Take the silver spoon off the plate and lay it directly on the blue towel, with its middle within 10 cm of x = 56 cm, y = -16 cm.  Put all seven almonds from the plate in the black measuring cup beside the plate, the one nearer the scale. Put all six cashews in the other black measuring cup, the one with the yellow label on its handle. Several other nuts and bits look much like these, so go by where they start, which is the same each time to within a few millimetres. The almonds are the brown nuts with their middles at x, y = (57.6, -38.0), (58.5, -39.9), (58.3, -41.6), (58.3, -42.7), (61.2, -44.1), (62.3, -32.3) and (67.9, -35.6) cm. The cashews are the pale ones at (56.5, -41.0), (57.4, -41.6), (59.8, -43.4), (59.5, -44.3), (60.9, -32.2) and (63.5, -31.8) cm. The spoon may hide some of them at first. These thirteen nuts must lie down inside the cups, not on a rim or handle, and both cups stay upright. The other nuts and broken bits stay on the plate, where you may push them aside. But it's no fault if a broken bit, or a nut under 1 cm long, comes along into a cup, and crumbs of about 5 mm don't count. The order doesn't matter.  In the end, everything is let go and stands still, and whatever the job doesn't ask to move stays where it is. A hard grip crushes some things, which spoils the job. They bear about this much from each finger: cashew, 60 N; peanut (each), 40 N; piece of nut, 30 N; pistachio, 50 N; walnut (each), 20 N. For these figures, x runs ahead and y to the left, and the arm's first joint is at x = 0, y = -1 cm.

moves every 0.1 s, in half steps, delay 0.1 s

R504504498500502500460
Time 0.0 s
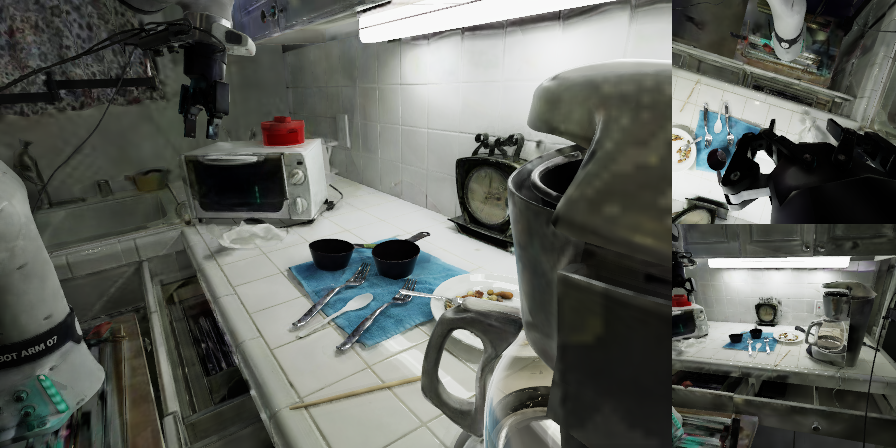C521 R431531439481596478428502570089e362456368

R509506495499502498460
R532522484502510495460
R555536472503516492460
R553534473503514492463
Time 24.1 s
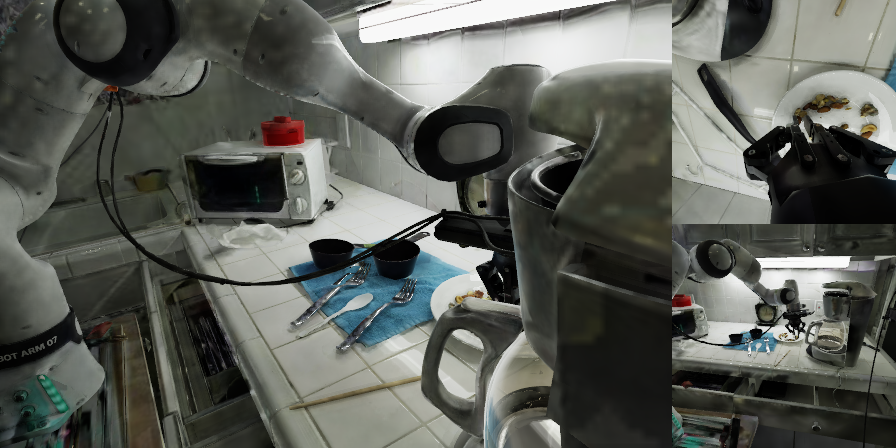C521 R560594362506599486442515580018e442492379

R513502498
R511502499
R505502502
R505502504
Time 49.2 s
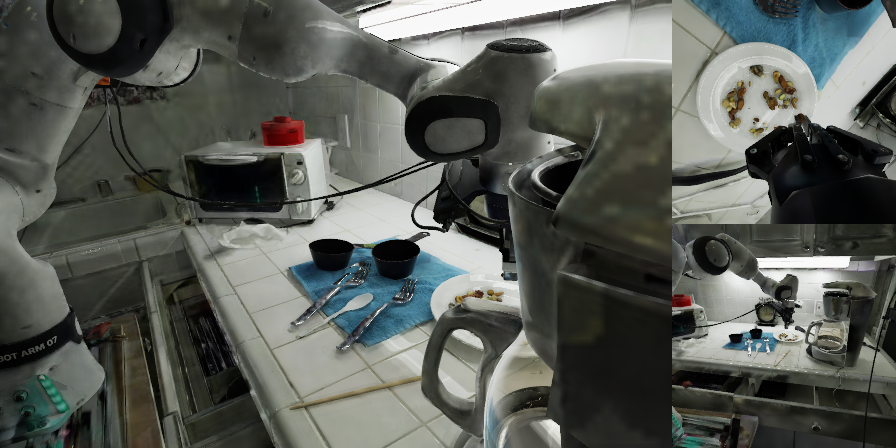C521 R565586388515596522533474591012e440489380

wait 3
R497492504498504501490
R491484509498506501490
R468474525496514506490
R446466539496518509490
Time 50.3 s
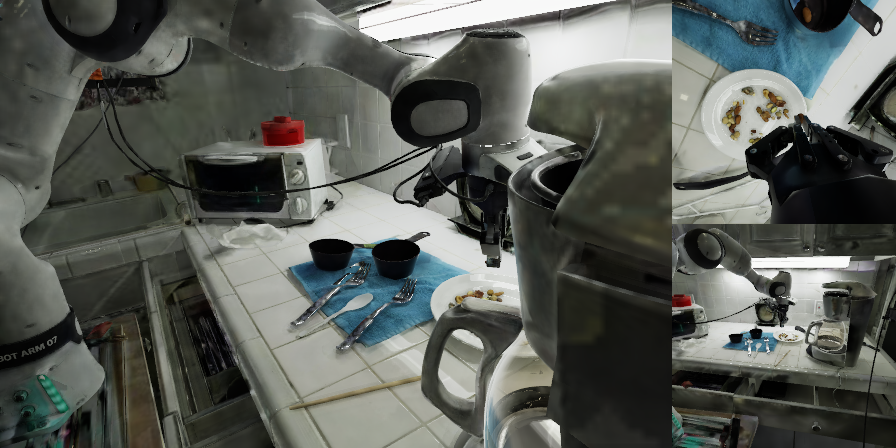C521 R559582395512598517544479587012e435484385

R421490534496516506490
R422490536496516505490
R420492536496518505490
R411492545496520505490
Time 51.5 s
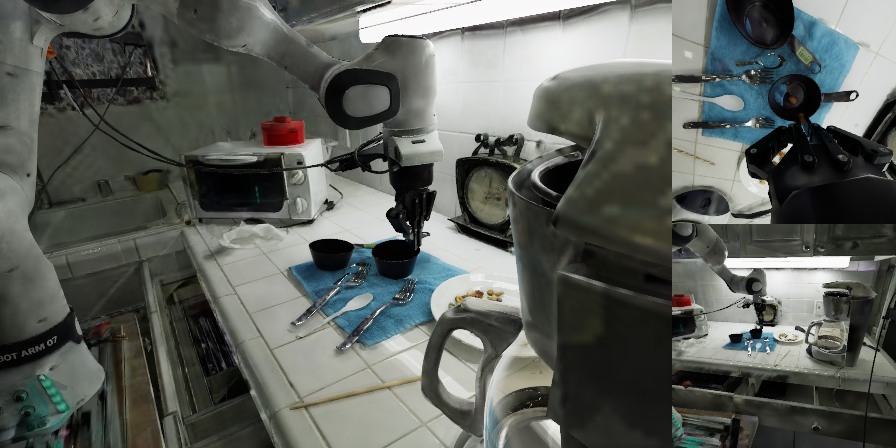C521 R529582415503600506567493574012e418470392

R447500527495522503490
R459508516494524505490
R471520506494520505490
R480528501496514505490
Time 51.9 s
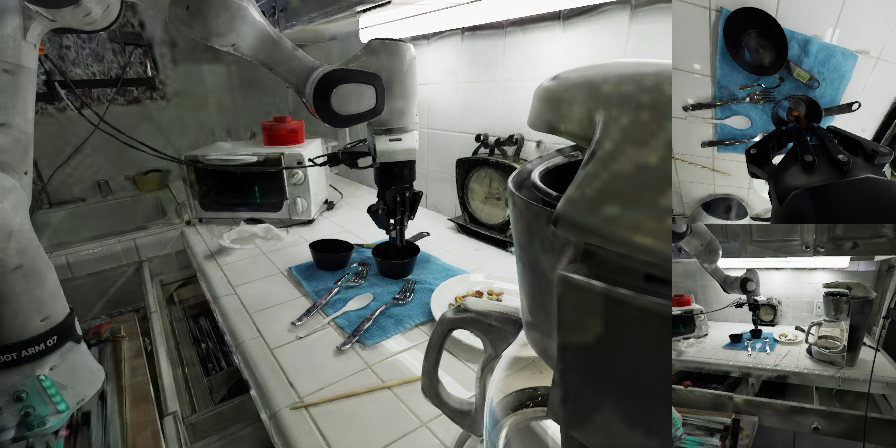C521 R523583419502600502576498565012e415468393

R487530497497508504490
R493530499
R497528499
R499524503499502498490
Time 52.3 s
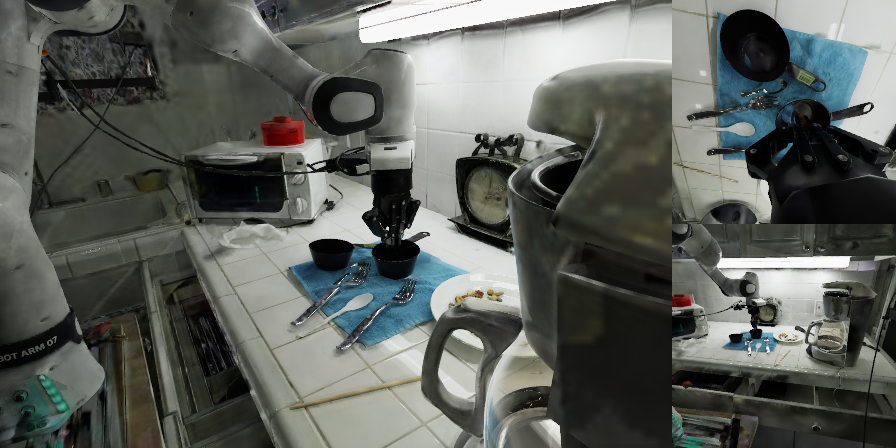C521 R521587419499600500579501562012e416469394

R502522504
R503522505
R501522506
R501516506501500497514
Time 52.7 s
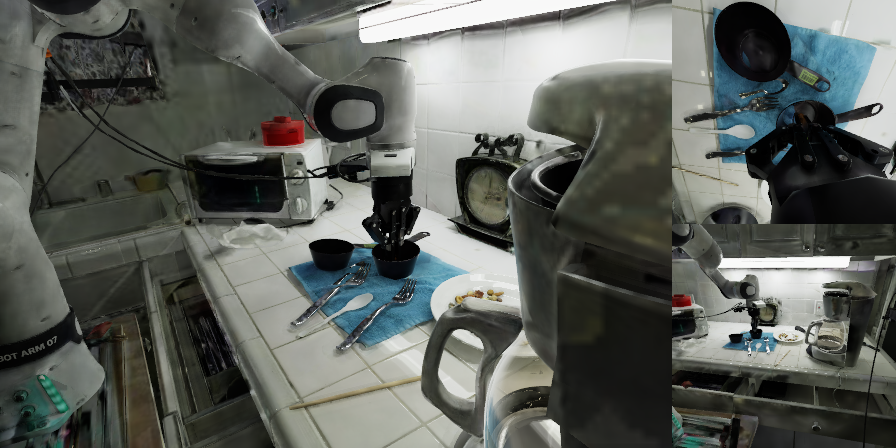C521 R521590418499600499579502561012e417470395

R502510508501500497509
R502506508503500496509
R502502508
R502502508
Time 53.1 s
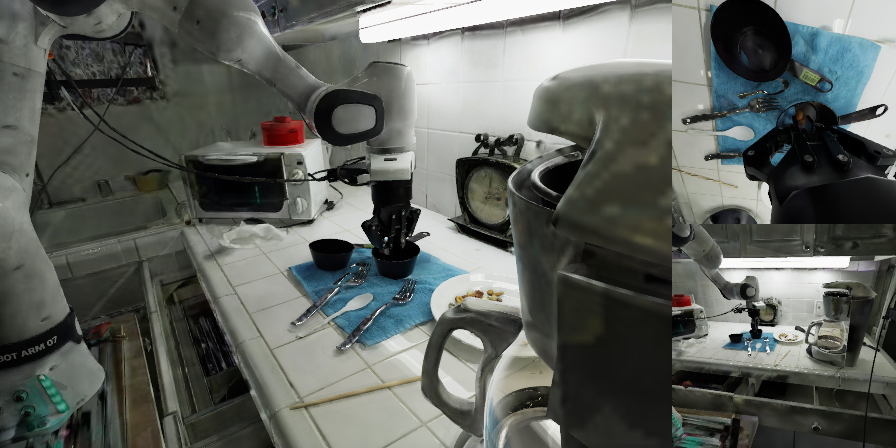C521 R521591418499600499579502561021e417470396

R502502508
R499502507
R496502506
R496502506
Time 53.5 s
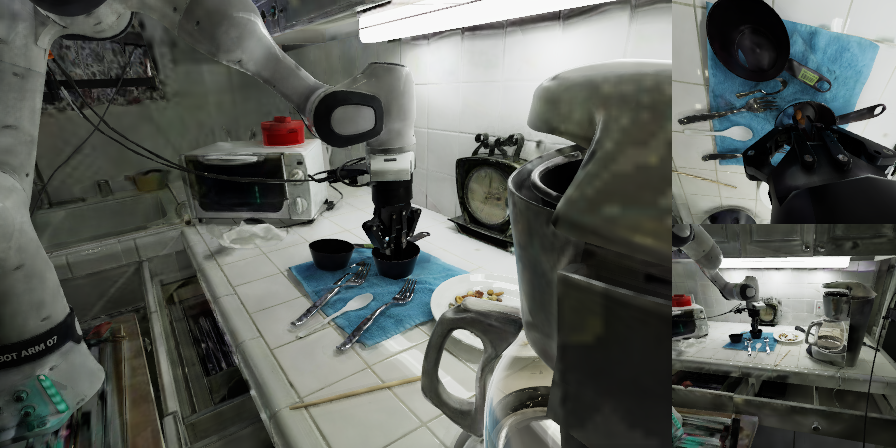C521 R521591418500600499579501561021e417470396

R497500504
R497498504
R497496504
R497496504
R497496504
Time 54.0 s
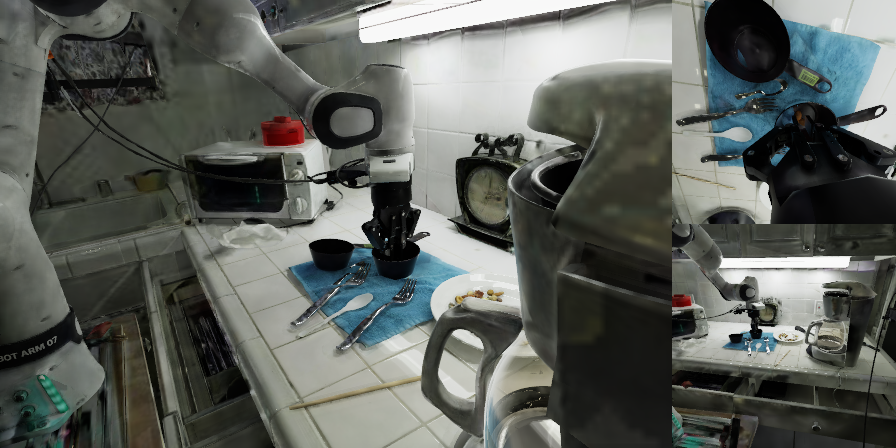C521 R521592419500600499579500561021e417470396

R499496503
hold
hold
hold
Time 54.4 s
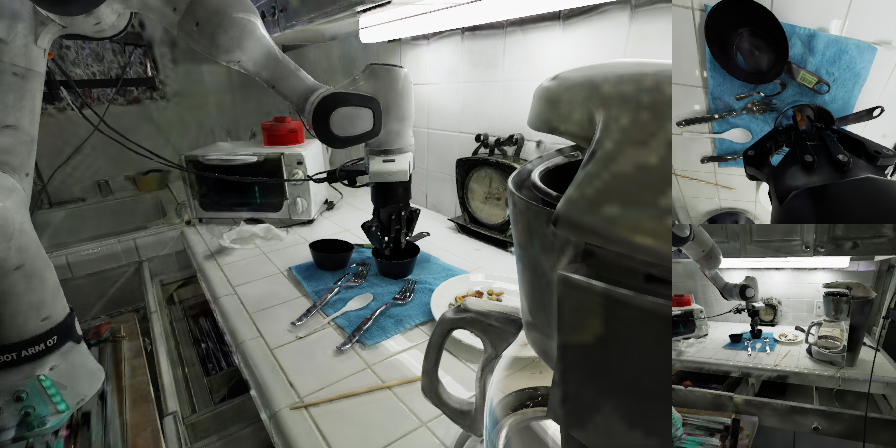C521 R521591419500600500579500561021e417470396

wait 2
R498492496
R499482498
R499454498498502501500
R496432497496504502500
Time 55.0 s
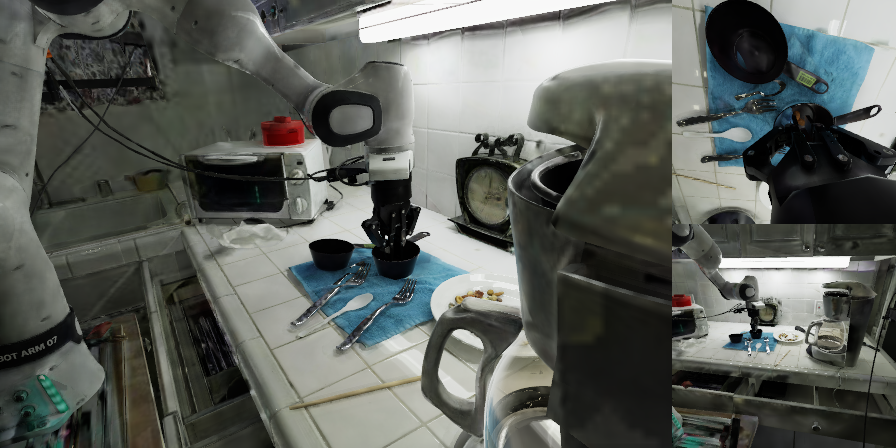C521 R521590419501600500579499561021e416470395

R497436490490512503500
R502448481483518502500
R517470453476522501511
R532488430473524500511
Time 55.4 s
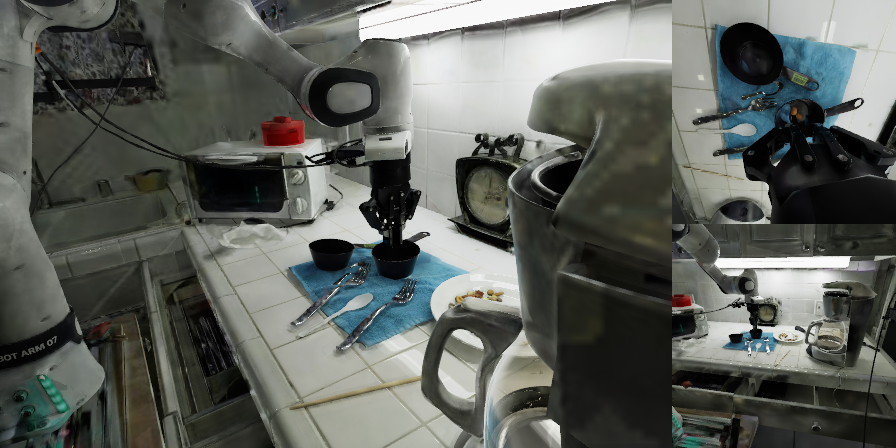C521 R521582419502600500583499556022e414467393

R530496435476518501508
R539500426478518500500
R545502421478516500500
R551504411475518499500
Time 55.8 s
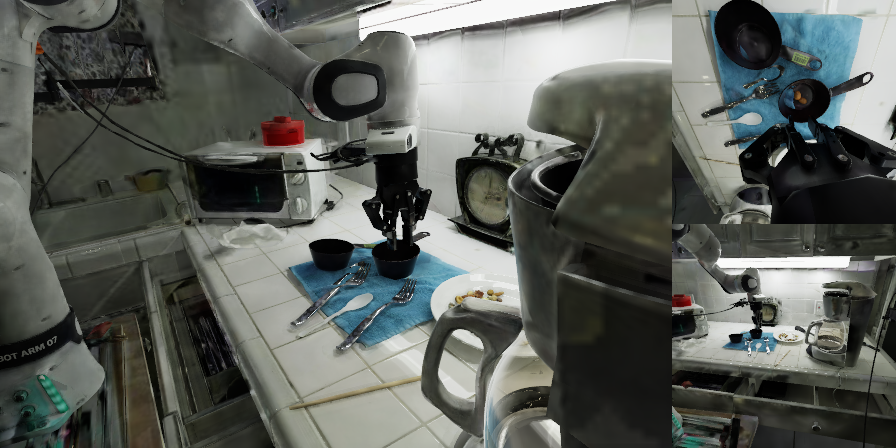C521 R524580411502600493588501547032e414468393

R556504404475518499500
R559504400475518499500
R559504400475518499500
R559502400475518499500
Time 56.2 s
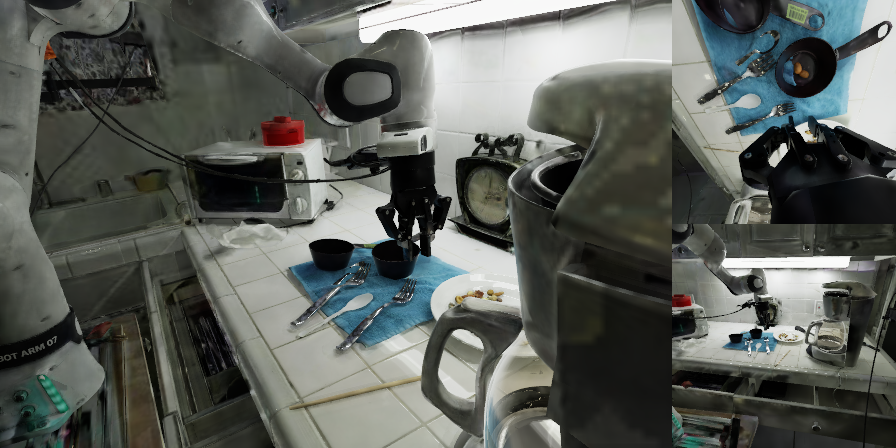C521 R530581398503599487592502539032e417470393

R559502400475518499500
R560500402475518499500
R560500402474518498500
R561500399474518498500
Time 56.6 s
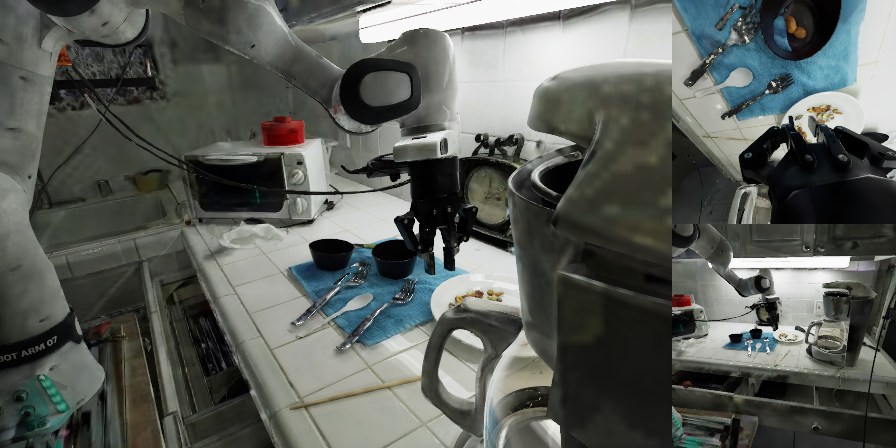C521 R537581385504598480595502530032e422473393

R560500402474518498500
R559500400474518498500
R560500402474518498500
R557500406474516498500
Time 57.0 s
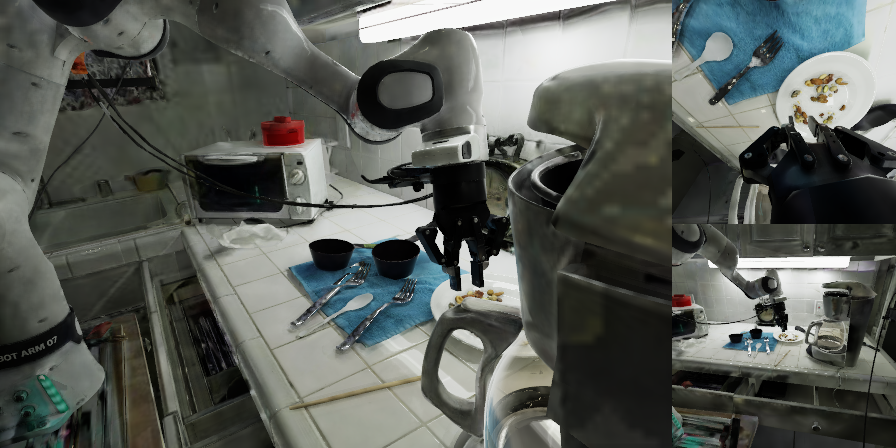C521 R543581372505596473598501521032e427477393

R544500433479512499500
R542506445479510499500
R540510455479510499500
R541512457479510499500
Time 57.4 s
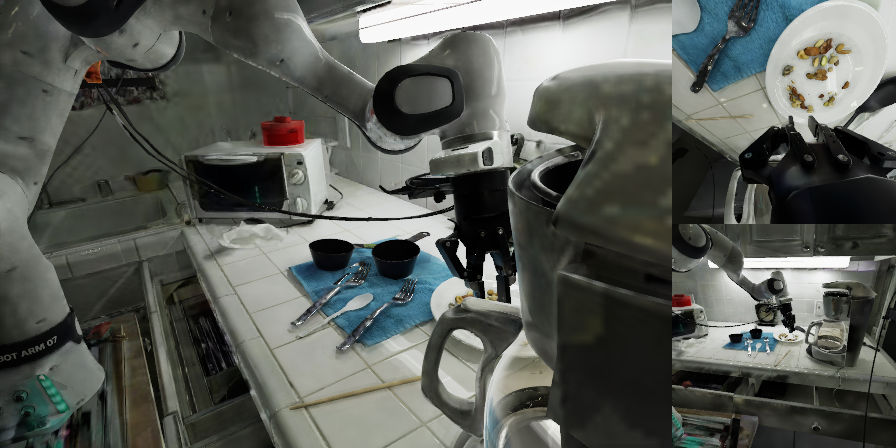C521 R548582362505595468599499515032e431481392

R536512461480510501500
R532514470483506502500
R528514477483504502500
R525514483486502503500
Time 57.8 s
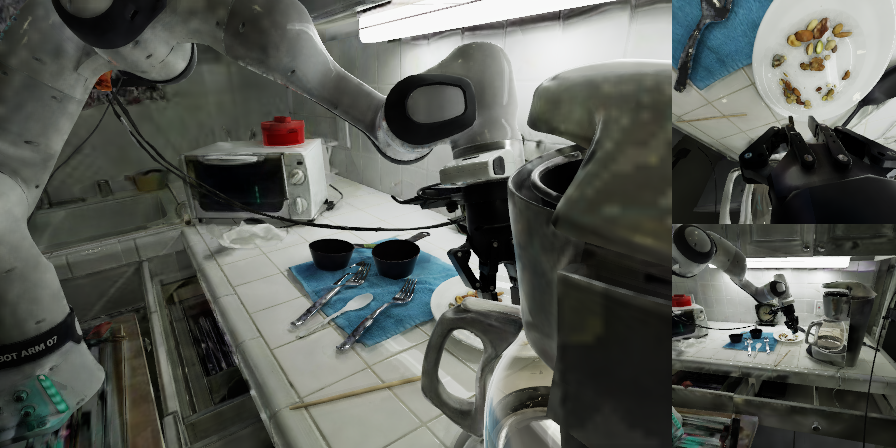C521 R552584359505594465599499511032e434485393

R524514485487502502500
R524514485487502502500
R522514486487500502500
R523514488490500503500
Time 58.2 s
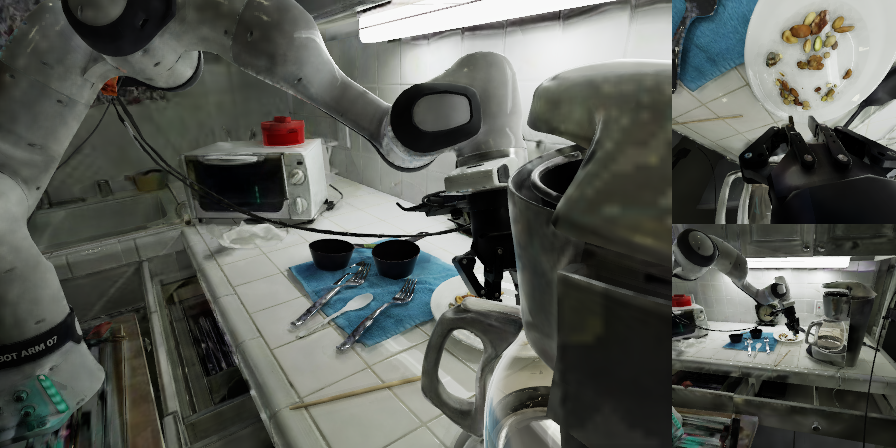C521 R553587358505593464600499510032e436487393

R521508489490500503500
R520504490490500503500
R517502494492500502500
R513500495492500502500
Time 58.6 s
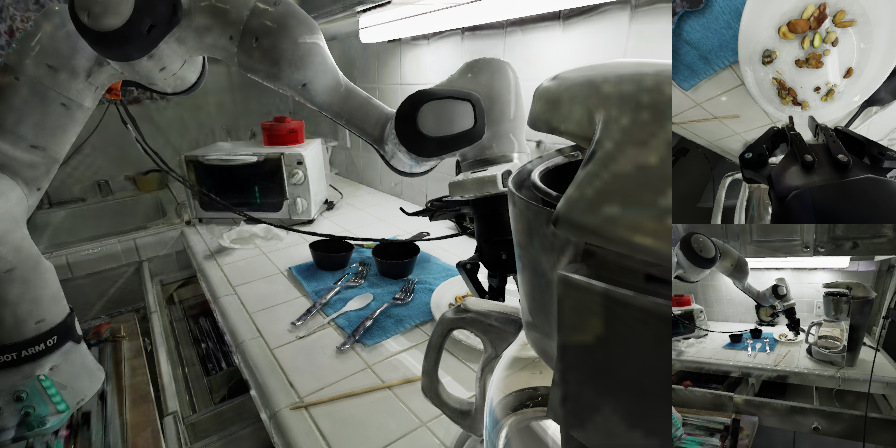C521 R554588357505593463600499510032e437489393

R512500496492500502500
R512500496492500502500
R509500495492500502500
R508500494492500502500
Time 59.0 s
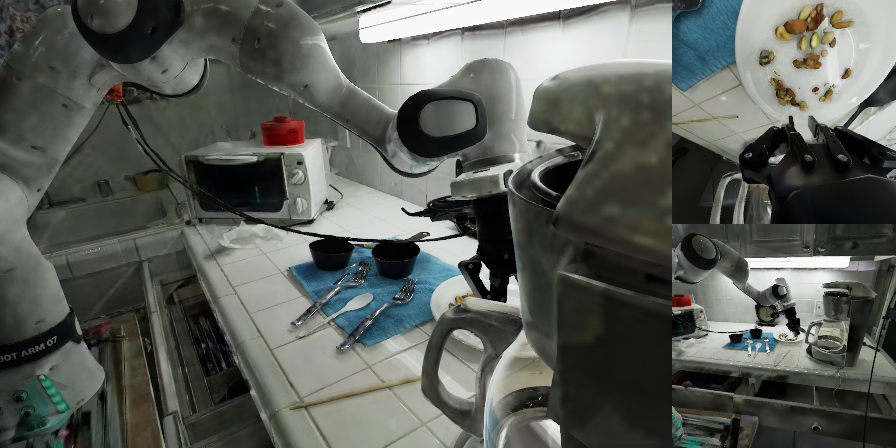C521 R555588358505592462600499510032e438490394

R505498493
R501498493
R500496496
R496496497
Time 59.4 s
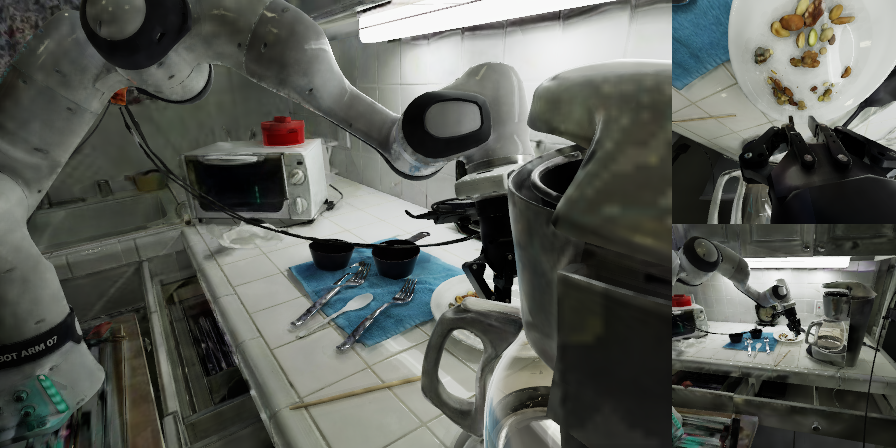C521 R556589357504591459600500510032e439492394

R496498500
R496498502
R496500505
R496500505
R496500505
R496500502
R496500502
R496500500
R496500500
R496500500
R496500500
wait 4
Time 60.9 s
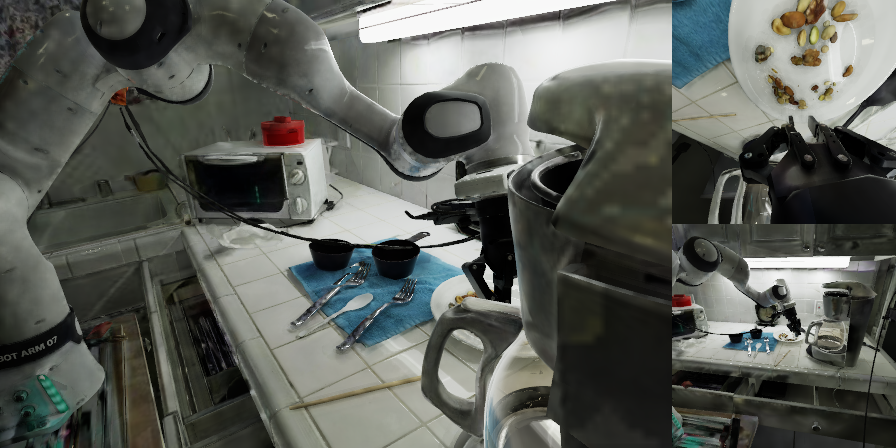C521 R556589357504591459600500510032e439492394

hold
hold
hold
hold
hold
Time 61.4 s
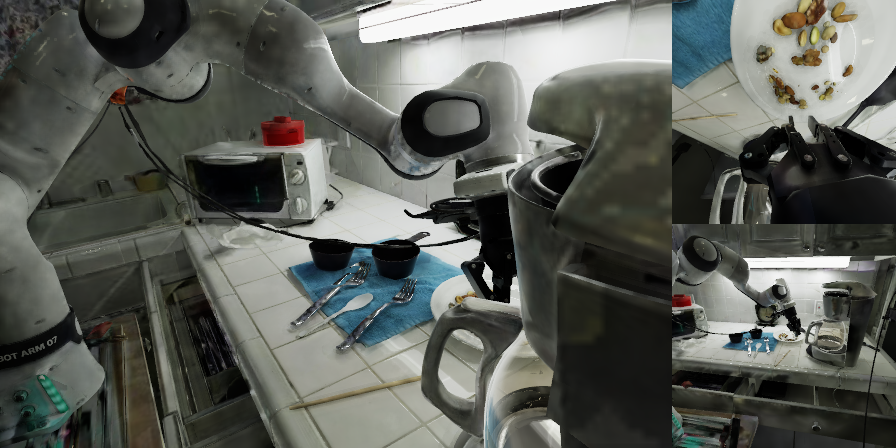C521 R555588357504591459600500510032e439491394

hold
R502502504
R500504504
R503510505
R503516505
R506520504
R510524502
R512522501
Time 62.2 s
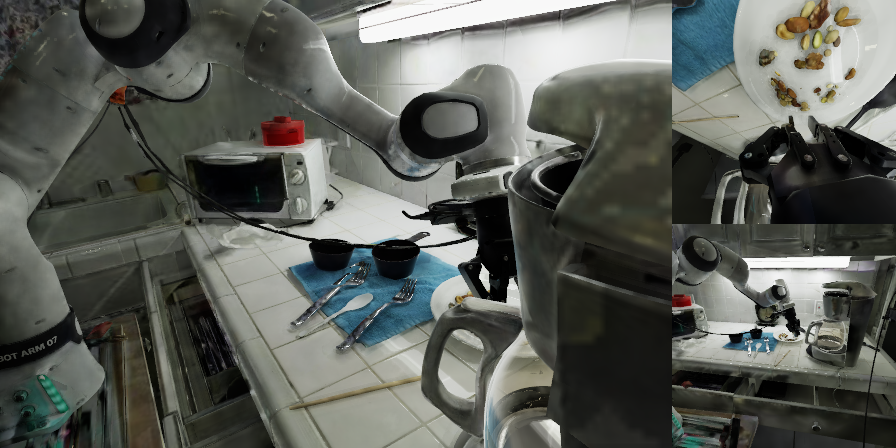C521 R554589357503591459600501509032e439491395

R514524502
R519528502
R519526502
R519526502
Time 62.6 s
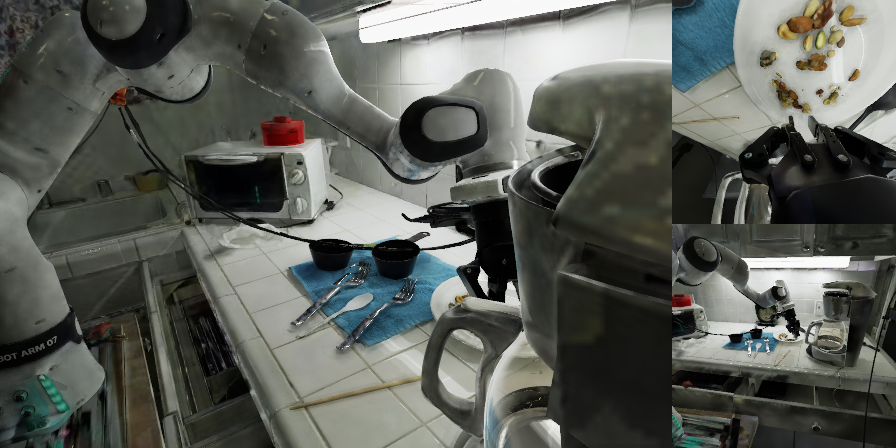C521 R554591357502591459600502509032e439492395

R521522501
R521520501
R519516502
R520516503
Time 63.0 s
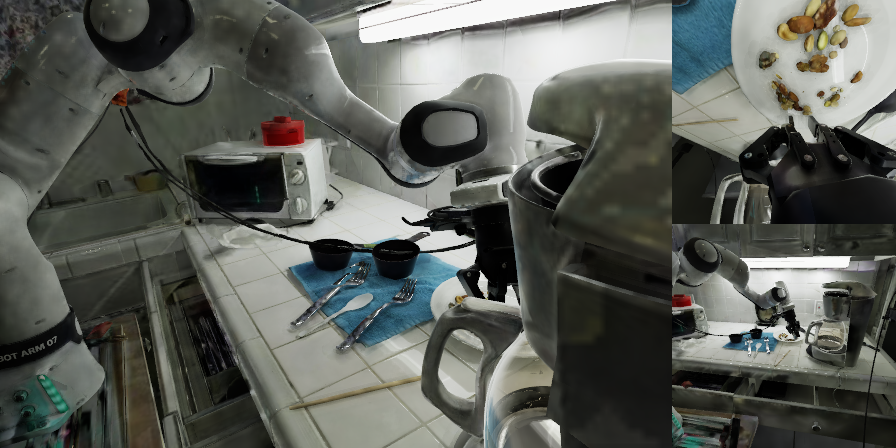C521 R554592357502591458600502509032e439492395

R520514503
R519514502
R518514500
R515510499
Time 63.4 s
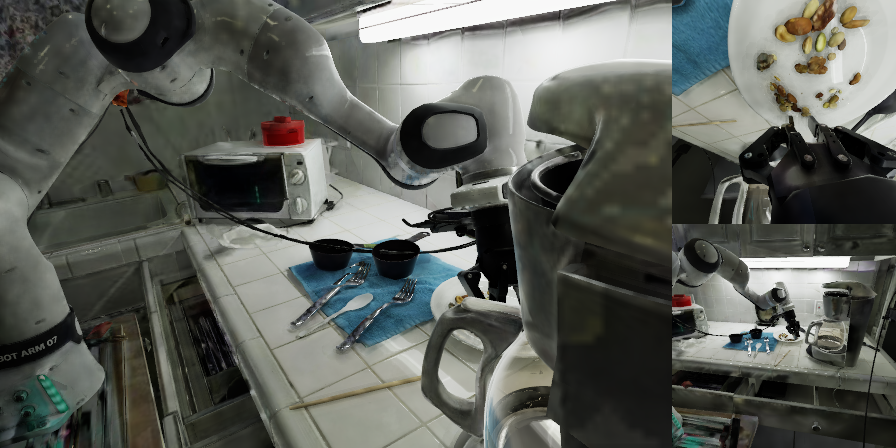C521 R555593358503591458600501510032e440493395

R513506498
R509502500
R505498502
R502498504
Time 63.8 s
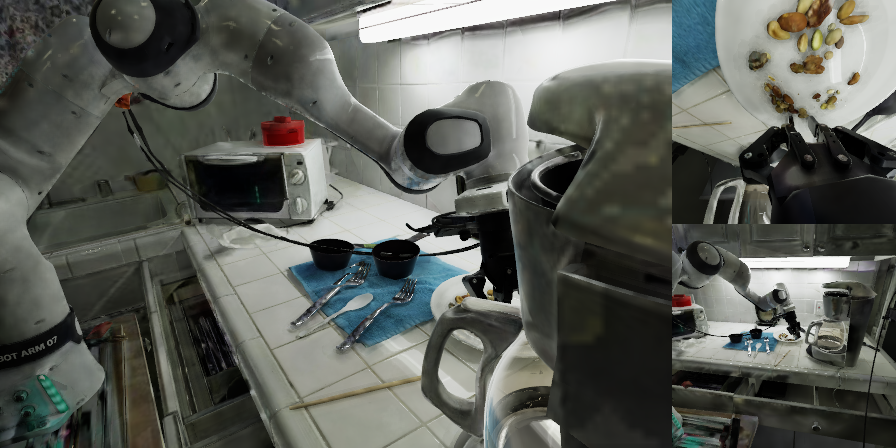C521 R557594357504591458600500510032e441494395

R499498503
R496500502
R496500500
R496500500
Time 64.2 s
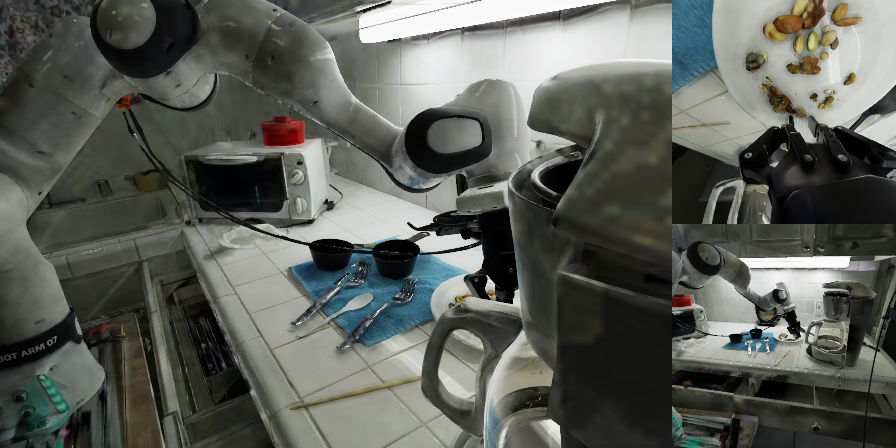C521 R557594357504591459600500510032e441494395

R496500500
R496500500
R496500500
R496500500
R496500500
R496500500
R496500500
R496500500
R496500500
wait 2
R498502501
R498506501
R498510501
R498514501
R500512500
R502510499
